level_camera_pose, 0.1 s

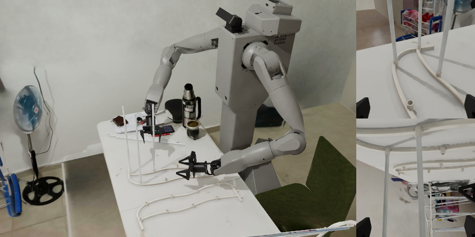R -158 1256 1595, 8 58 -81, 100 0 10, 89. L 7 1306 1415, -97 15 17, 17 0 99, 89. Camera 1421, 0 56 83, 100 0 0
R460814649508558419600500510089 L502826604403515517517500599089

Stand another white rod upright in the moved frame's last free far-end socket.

done
